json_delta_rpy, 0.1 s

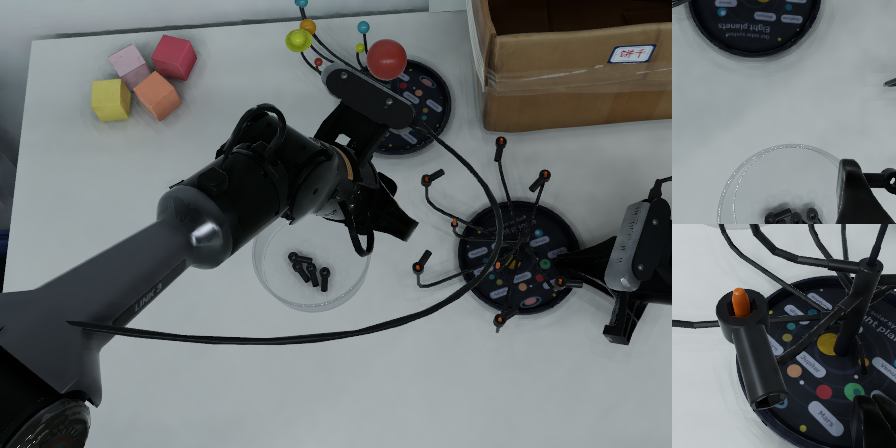R 355 -159 16, 31 79 -52, 93 -36 0, 0. L 388 39 124, 33 -20 -92, -58 -81 -3, 24. Camera 20 -23 884, 40 11 -91, 2 -99 -11

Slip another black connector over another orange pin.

{"right": {"position": {"x": 0.4, "y": 0.0, "z": 0.0}}, "left": {"position": {"x": -0.5, "y": -14.5, "z": -0.7}, "rotation": {"roll": -0.2, "pitch": 0.2, "yaw": -3.6}, "grip": 0.00}}
